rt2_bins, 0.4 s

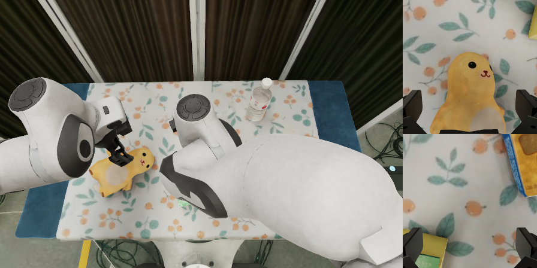R 437 -10 98, 1 0 -100, 45 -89 0, 85. L 440 196 196, 8 -19 -98, -90 -43 0, 85. Camera 191 -33 868, 39 2 -92, 0 -100 -2

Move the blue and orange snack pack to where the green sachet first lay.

0 169 114 120 128 129 155 0 128 128 128 128 128 128 0
